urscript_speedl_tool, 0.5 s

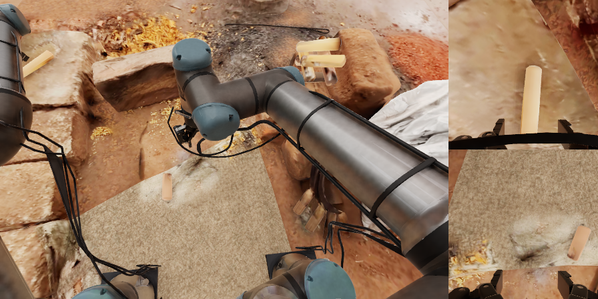R -45 585 336, 0 100 -2, -89 -1 -46, 70. L -755 589 696, -6 91 40, -85 -26 46, 67. Camera 841, 4 89 46, 100 -5 0

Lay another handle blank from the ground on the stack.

speedl(in_tool([0.036, 0.190, 0.165, 0.00, 0.01, 0.40]), a=5) # right
rq_move(49) # right
speedl(in_tool([0.002, 0.000, 0.003, 0.00, 0.00, 0.00]), a=5) # left
rq_move(59) # left
